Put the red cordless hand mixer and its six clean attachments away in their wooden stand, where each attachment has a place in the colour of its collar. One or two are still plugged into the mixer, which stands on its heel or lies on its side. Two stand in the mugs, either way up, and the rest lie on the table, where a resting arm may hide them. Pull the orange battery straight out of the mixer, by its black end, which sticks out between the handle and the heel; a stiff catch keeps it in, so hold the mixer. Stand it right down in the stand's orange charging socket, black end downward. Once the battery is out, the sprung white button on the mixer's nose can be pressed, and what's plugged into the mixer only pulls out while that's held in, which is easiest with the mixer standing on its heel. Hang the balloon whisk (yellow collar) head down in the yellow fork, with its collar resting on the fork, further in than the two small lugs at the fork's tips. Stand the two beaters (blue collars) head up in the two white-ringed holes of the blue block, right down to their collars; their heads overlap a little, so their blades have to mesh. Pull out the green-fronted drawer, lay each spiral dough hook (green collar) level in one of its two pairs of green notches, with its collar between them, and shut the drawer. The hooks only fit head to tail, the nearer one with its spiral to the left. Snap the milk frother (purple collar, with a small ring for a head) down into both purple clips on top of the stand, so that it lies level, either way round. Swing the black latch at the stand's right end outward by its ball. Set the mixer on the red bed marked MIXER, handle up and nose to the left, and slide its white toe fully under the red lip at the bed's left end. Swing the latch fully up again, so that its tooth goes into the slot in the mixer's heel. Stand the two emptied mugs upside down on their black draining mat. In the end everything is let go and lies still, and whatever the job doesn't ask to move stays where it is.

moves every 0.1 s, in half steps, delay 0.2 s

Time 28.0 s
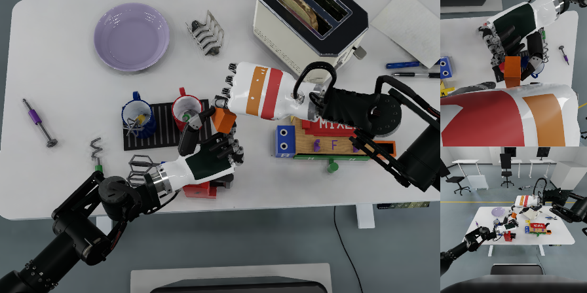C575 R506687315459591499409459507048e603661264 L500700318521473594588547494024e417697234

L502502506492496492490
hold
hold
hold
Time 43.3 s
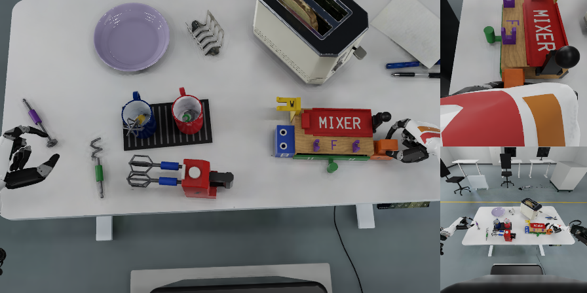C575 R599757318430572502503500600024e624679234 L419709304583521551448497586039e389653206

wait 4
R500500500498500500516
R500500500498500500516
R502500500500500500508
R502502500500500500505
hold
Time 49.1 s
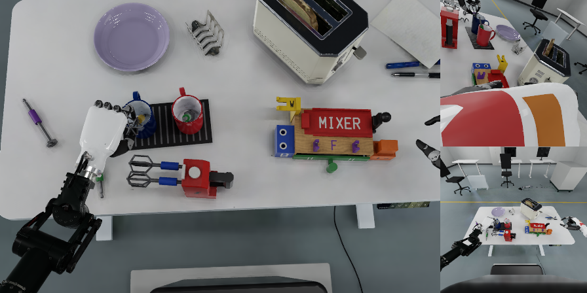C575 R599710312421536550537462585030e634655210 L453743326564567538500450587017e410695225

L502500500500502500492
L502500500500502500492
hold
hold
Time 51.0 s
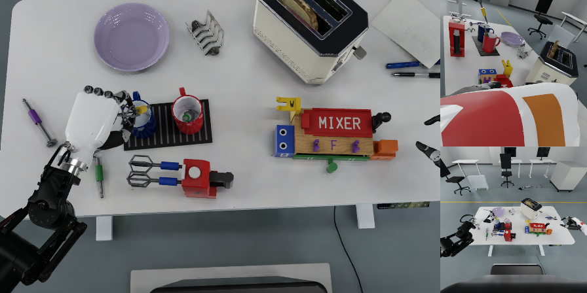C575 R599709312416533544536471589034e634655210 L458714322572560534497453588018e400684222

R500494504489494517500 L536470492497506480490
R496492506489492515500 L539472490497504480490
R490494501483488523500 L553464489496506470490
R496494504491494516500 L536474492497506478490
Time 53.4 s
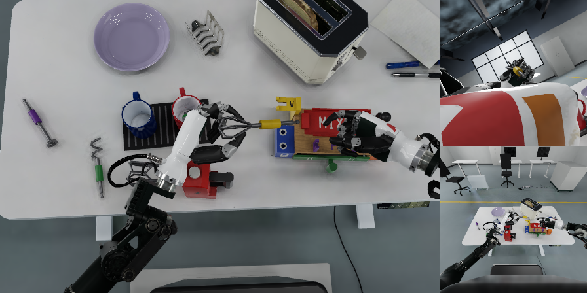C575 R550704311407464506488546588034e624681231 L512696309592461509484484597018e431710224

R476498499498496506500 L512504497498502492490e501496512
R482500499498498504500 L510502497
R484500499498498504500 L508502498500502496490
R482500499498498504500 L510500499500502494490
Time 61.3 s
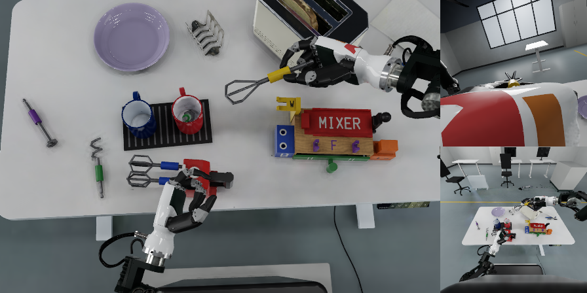C575 R528677330402500481482525595016e608663260 L494705281563432536477529593031e425708190

R491486520513492485490 L467516472485496485500
R493494516511492485490e475466517 L471518478485496485500
R497510522517488475490e463460522 L461528476479492479500e509480450
R495512524522486471490 L459540480475492475500e517482451
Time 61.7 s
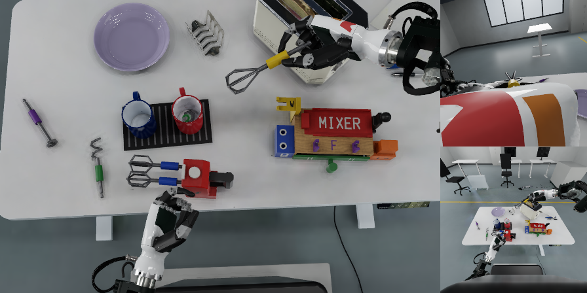C575 R527676335405517475478518596016e602656265 L487708275552429548479544588031e425704179

R493522520520486471490 L460546490473490473500
R493536516518486471490 L468554498473492475500
R495544514518486471490 L474560505473492477500
R497554510518488471490 L477564515475492477500
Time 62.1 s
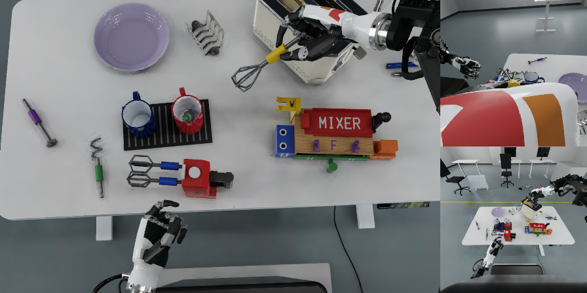C575 R527680339413540471472510596016e595651268 L480715273536430562484561578031e427702173

R498560506515488473490 L481564521477492477500
R496540500509492482490 L489540517487496485500
R498544498509492484490 L491538520487496485500
R502562500513490477490 L489554527483494481500
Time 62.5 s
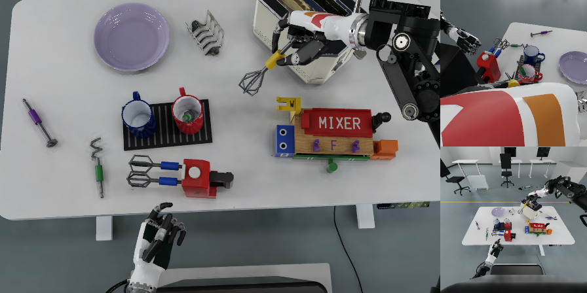C575 R526691342426560470466505594016e590650270 L475728275521437575492575566031e430703174

R500556498509492480490e492498502 L491546524487494485500
R498554496509492482490e494500502 L493546526487496487500
R504564498511492477490 L492554530483496483500
R500566494509492480490 L490550530485494483500
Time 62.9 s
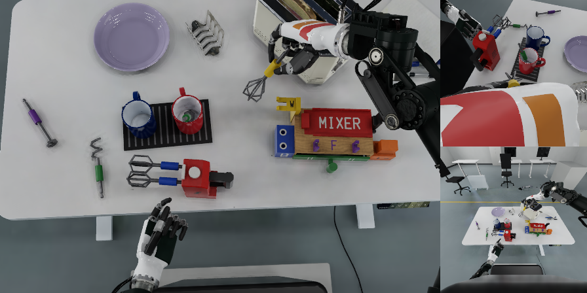C575 R527701342437572472461502592016e589651271 L473738280511444582500582557031e433706177

R500566494509494480490 L495524516492496492500
R502572494511494479490 L500504504e485500515
R501572490509492478490 Le479498513
R503572490509494478490 L504498500
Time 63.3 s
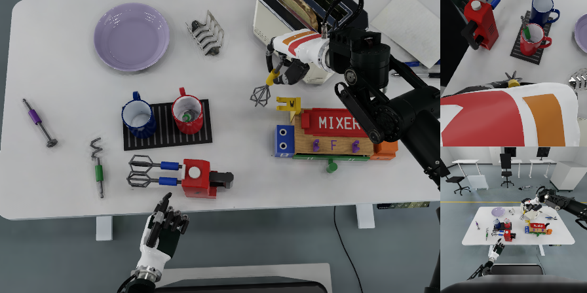C575 R527716343452585477456500590016e587654271 L472745284503450587505587549030e434709181

R502566492509494482490
R500556492505494486490
R502546494505496488490
R502530496502498492490
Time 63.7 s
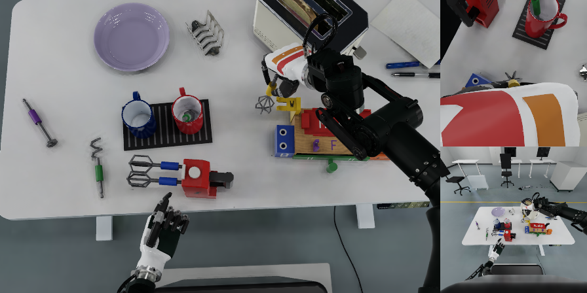C575 R528729342465592481453500588016e585658272 L472745284504450587506587550030e432709182

R500526494500500496490 Le485498511
R500524498 Le483498513
R502524496500500496490
R502520496
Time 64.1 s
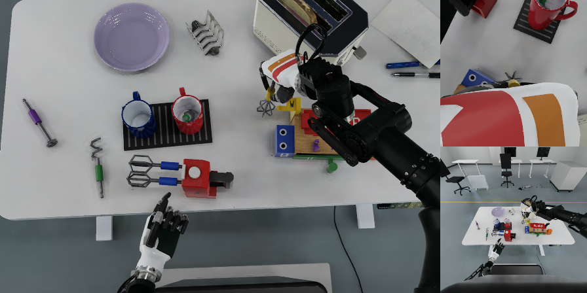C575 R528734341468593483452500588016e583661272 L472745284504450587506587550030e431709183

R500518498
R502518498
R502518496500498498490
R502516496
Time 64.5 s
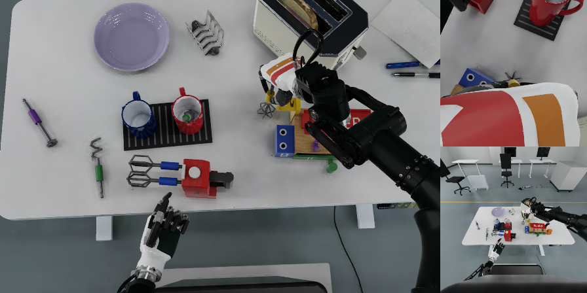C575 R528737341469594483452500588016e582662272 L472745284504450587506587550030e431709183

R500510498
R500506498 Le492500508
R500504498 Le492500508
hold
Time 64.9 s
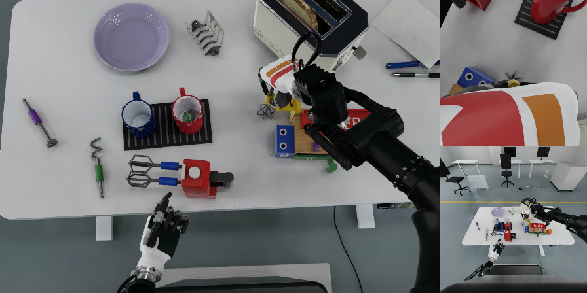C575 R528739341470594483452500588016e582663272 L472745284504450587506587549030e430708184

hold
hold
hold
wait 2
R516500497504500500490
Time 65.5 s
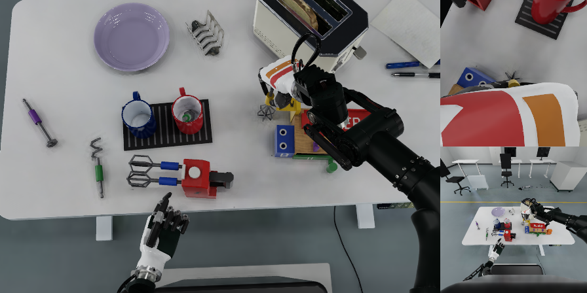C575 R528739341470594483452500587016e583663271 L472745284504450587506587550030e429708184

R528502495508500500490
R528502497
R522502497
R520500499
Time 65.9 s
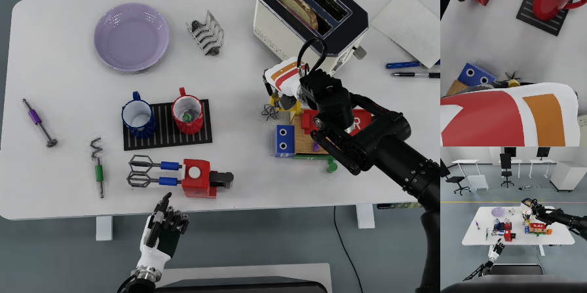C575 R531739340470594486451497587016e586663271 L472745284504450587506587550030e429708184

R522500499
R518500501
R514506501
R512510499
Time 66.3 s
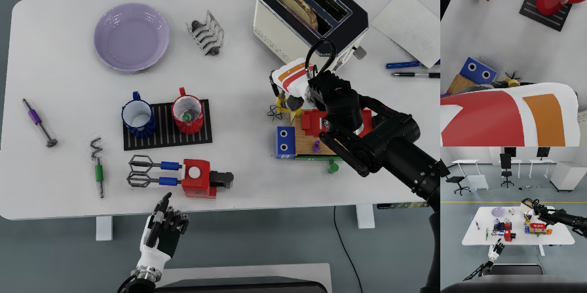C575 R535739340470594486451497587016e589663270 L472745284504450587506587550030e429708184

R514512499
R510508501
R506504500
hold
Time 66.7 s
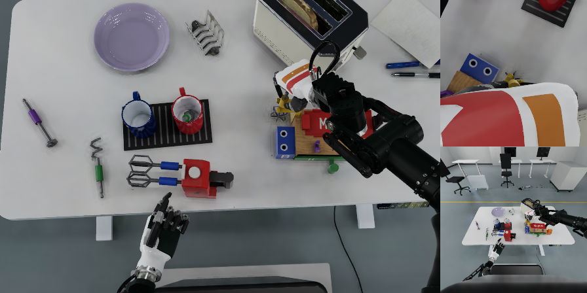C575 R537741340470594486451497587016e590664270 L472745284504450587506587550030e429708184

hold
hold
R504502500
R508504500
R506504500
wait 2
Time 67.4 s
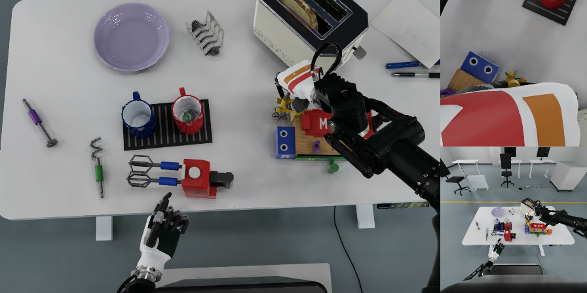C575 R538742340470595486451497587016e590664269 L472745284504450587506587550030e429708184

hold
R500500500500500500514
R500500500500500500514
R500500500500500500509
hold
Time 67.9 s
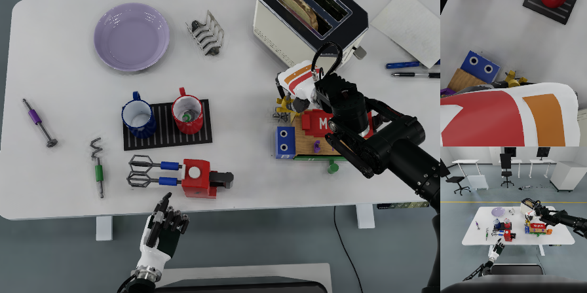C575 R538742340470595486451497587019e590664269 L472745284504450587506587550030e429708184

hold
hold
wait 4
R508472502 L500498506490500503500
R516444507 L501494512478500505500
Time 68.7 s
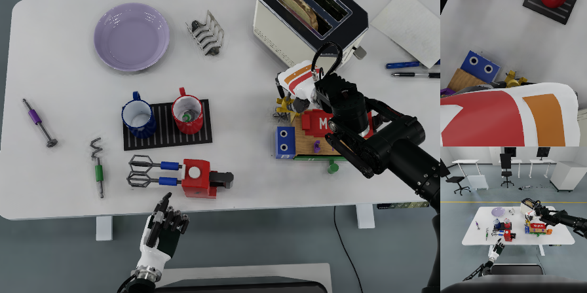C575 R538742340470595486451497587019e590663269 L472745284504450587506587550030e429708184

R488444491504496504500 L499490510488500501500
R458464466504492508500 L498492504
R452478457502490508500
R454482462502490508478
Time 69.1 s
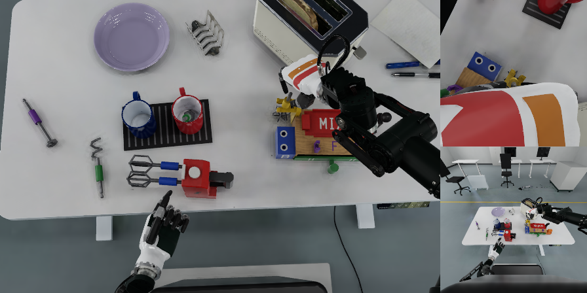C575 R536733337468594486449495586019e594659269 L473744286505459591504591541030e428708184

R448488459501490510478
R442492455501490510500
R464496468500494506500
R462496468500494506500
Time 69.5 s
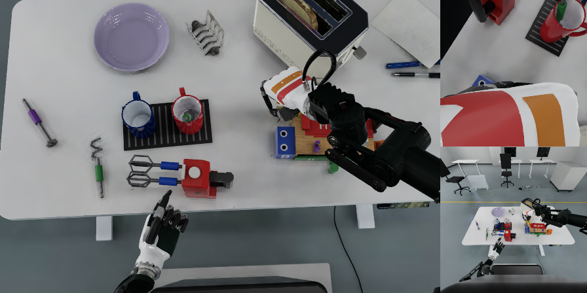C575 R525731329464592485444491582000e596659268 L472744286505458591504591541030e428708184

R450494459502492508500
R441494449502490508500
R460496466502494506500
R460494468502492506500e496518500
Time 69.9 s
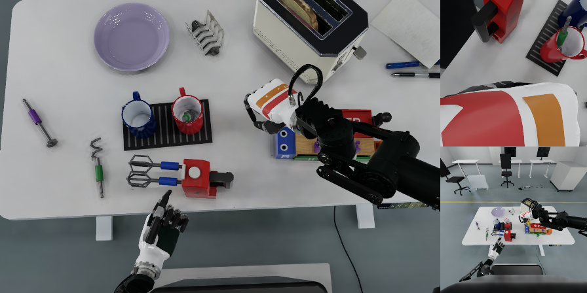C575 R517730321460590485440487579000e596661268 L472744286505458591504591541030e428708184

R450494459502490508500
R441496449499490510500
R460496466500494506500
R460494466500492506500
